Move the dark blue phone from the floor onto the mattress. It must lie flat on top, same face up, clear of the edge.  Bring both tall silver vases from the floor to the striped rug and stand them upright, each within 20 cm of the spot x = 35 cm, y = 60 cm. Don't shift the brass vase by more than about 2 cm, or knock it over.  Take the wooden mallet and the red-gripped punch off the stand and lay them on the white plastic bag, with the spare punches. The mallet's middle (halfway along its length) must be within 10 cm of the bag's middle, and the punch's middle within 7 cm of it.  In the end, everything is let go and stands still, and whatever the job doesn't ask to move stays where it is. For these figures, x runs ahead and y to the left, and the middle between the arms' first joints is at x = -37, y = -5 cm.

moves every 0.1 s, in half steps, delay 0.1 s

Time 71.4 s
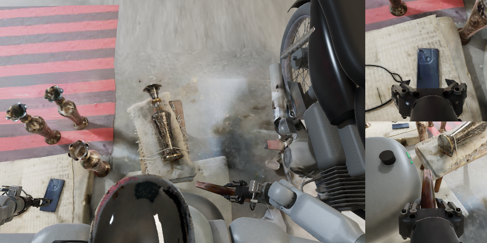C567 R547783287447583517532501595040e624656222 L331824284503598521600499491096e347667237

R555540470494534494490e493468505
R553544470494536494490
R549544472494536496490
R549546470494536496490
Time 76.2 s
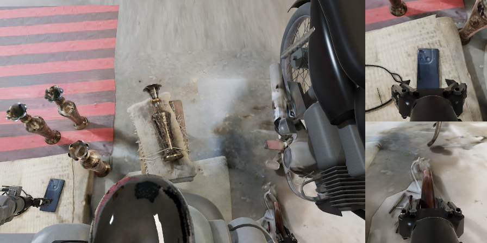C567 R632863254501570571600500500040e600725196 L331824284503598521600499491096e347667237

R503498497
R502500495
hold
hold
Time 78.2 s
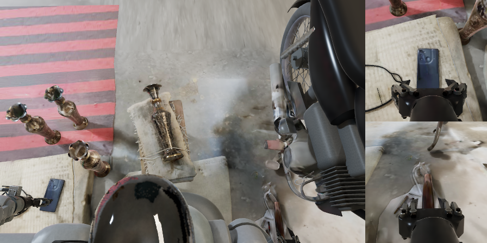C567 R633853251501570571600499499055e602715189 L331824284503598521600499491096e347667237

R504458469
R504460471
R503476484e488484479
R501490497e486498484
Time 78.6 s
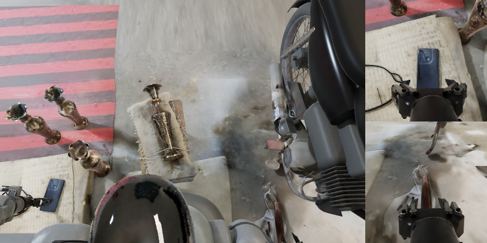C567 R634845245501570571600499499055e602707184 L331824284503598521600499491096e347667237

R503496503
hold
R499502496
R499502496
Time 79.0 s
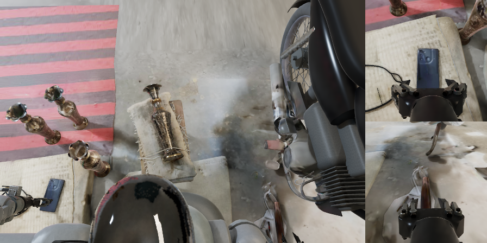C567 R634844246501570572600499499055e600707182 L331824284503598521600499491096e347667237

R499502496
R499502496
R499502496
hold
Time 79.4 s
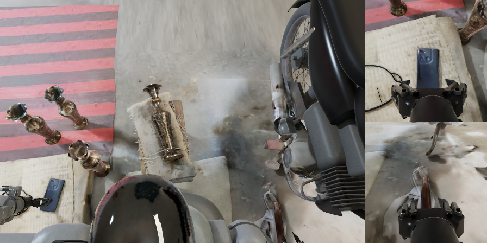C567 R634844246501570572600499499055e600707182 L331824284503598521600499491096e347667237

hold
hold
hold
hold
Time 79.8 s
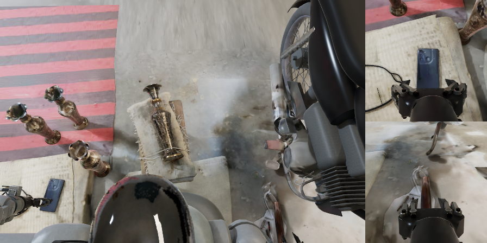C567 R634844245501570572600499499055e600707182 L331824284503598521600499491096e347667237

hold
hold
hold
hold
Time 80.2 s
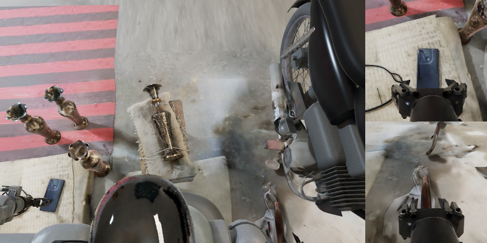C567 R634844245501570571600499499055e600707182 L331824284503598521600499491096e347667237

done
